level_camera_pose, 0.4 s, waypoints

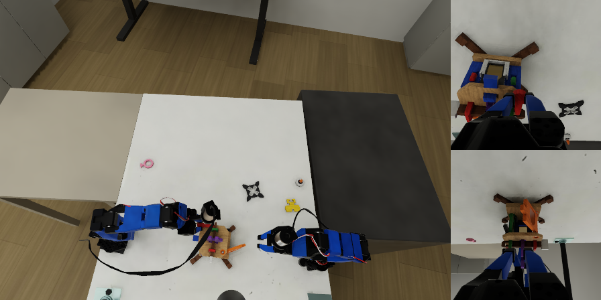R 116 679 75, -74 66 6, -8 0 -100, 15. L -61 715 142, 41 91 3, -4 -2 100, 15. Camera 824, 2 88 47, 100 -2 0
R529670269426566506492500400015 L485679285541591503496498600015

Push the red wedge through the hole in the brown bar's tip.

R529670269425566506492500400014 L485680285540592503496498600000
